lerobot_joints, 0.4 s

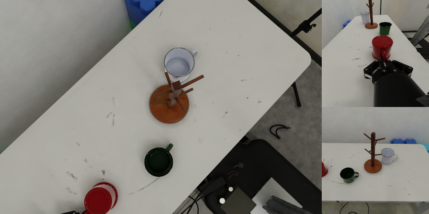R joints 77 -6 121 -63 -40 -104 -85, 345 396 33, 26 -82 -52, -95 -30 -1, 14. Camera 433 70 914, 13 -7 -99, -47 -88 0
{"j1.pos": 76.7, "j2.pos": -5.5, "j3.pos": 120.7, "j4.pos": -62.7, "j5.pos": -39.6, "j6.pos": -104.2, "j7.pos": -84.9, "grip.pos": 16}

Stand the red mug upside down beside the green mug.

{"j1.pos": 76.2, "j2.pos": -5.4, "j3.pos": 119.7, "j4.pos": -62.3, "j5.pos": -40.0, "j6.pos": -103.9, "j7.pos": -85.4, "grip.pos": 0}
